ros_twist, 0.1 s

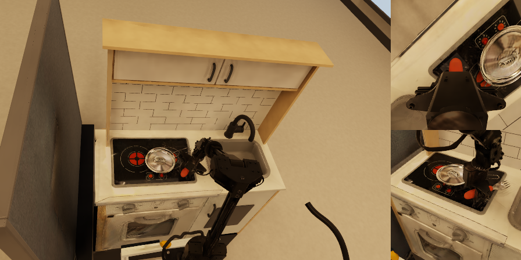R 292 -34 39, 13 12 -98, 66 73 18, 22. Camera -193 255 847, 59 -32 -74, -22 -95 24

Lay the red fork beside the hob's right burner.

twist: {linear: {x: 0.002, y: -0.001, z: -0.034}, angular: {x: 0.00, y: 0.00, z: 0.00}}
gripper: {position: 0.012}
